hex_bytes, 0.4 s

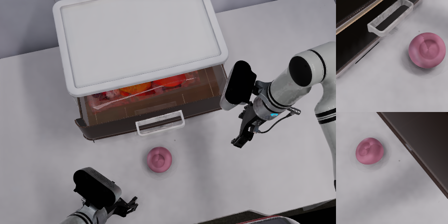R 169 921 313, -21 98 1, 32 6 95, 63. L -113 1009 177, 29 84 46, 84 1 -55, 63. Camera 1068, 0 93 36, 100 0 0

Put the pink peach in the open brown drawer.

8008008008008008000009D6908966804A647FD000
